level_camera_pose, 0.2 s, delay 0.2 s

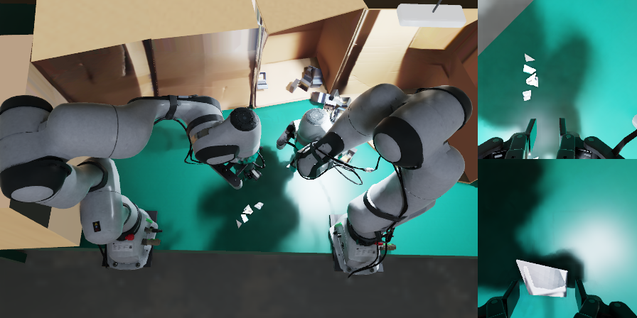R 257 1272 567, 1 100 0, 58 0 82, 68. L 26 1061 431, 0 100 0, -73 0 68, 30. Camera 1284, 1 91 42, 100 -1 0
R564818392501600500558500582068 L507765358500600500427500568030

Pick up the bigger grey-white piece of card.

R564818391501600500557500582068 L507765358501600500427500568030
